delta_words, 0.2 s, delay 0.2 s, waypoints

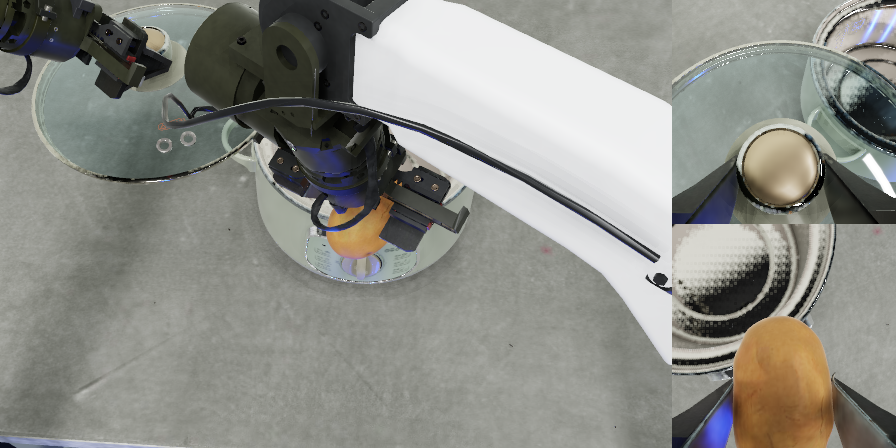R 29 430 302, 20 93 30, 84 -1 -54, 51. L -175 390 447, 47 72 51, 72 1 -69, 45. Camera 625, 0 83 55, 100 0 0

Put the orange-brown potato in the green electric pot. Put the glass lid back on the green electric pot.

R down 2 away 42 tipaway 1 ccw 9 close 41 L left 5 down 4 near 5 tipnear 1 cw 2 close 45
